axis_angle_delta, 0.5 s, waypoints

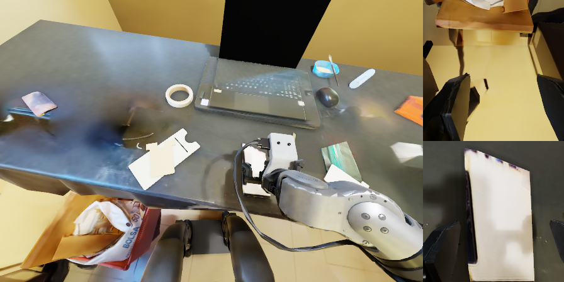R 241 -148 41, 48 -7 -88, -15 -99 0, 79. L 80 496 10, 7 33 -94, -98 20 0, 59. Camera 153 3 381, 45 -6 -89, -4 -100 5

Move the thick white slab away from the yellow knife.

right gripper: 7.9
left position: 0.1 -0.6 1.3; rotation: -0.89 0.45 -0.05 0.4; gripper: 8.0
